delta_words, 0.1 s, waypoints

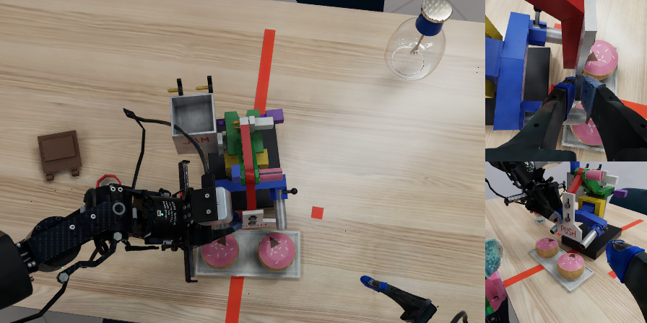R 125 737 53, -73 -3 68, 68 1 73, 90. L -8 795 178, 80 60 8, 9 2 -100, 5. Camera 895, 0 95 32, 100 0 0

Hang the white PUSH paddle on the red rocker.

R right 0 tipaway 0 open 1 L down 4 near 1 tipleft 1 close 5
